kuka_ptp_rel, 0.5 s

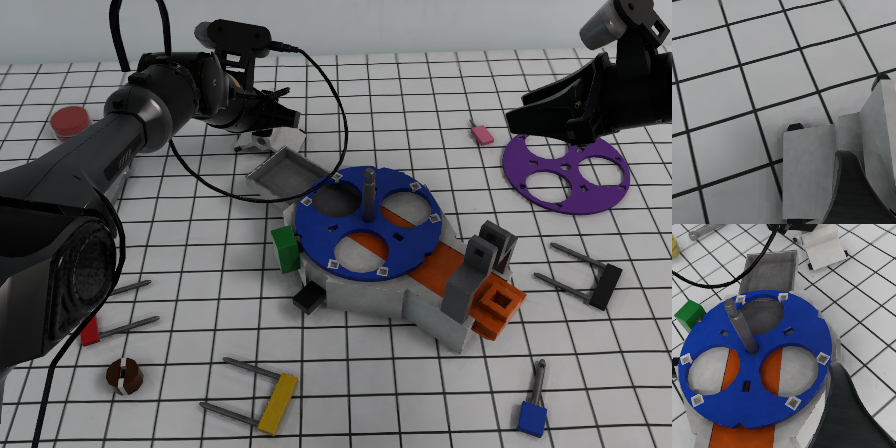R joints -1 108 -83 64 55 -82, 462 -129 202, 38 76 -53, 81 -55 -20, 36. L joints -13 140 -119 -6 31 10, 629 151 67, 67 -22 -71, -31 -95 -1, 28. Camera 17 48 581, 64 1 -77, -1 -100 -2

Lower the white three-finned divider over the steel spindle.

R: GRIP(35.5)
L: PTP_REL {A1 0.02, A2 0.41, A3 -0.85, A4 0.04, A5 0.70, A6 -0.16}
L: GRIP(0.0)
